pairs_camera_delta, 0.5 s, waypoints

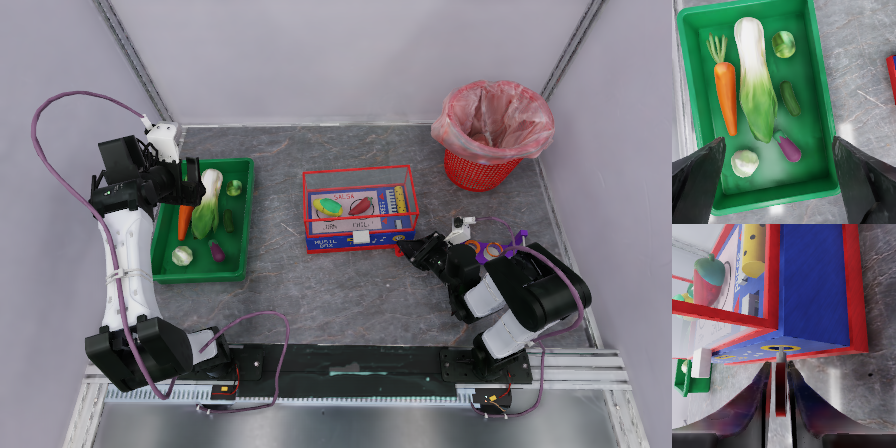R 173 49 986, -44 -61 66, 60 34 72, 11. L -333 -82 850, 12 -35 93, 99 11 -8, 81. Camera 949, -3 -49 -87

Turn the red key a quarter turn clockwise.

R: position x=+1 y=+4 z=+1 rotation rx=-1.4 ry=+4.2 rz=-1.4 grip=+31 | L: position x=+0 y=+0 z=+0 rotation rx=+0.0 ry=+0.1 rz=+0.0
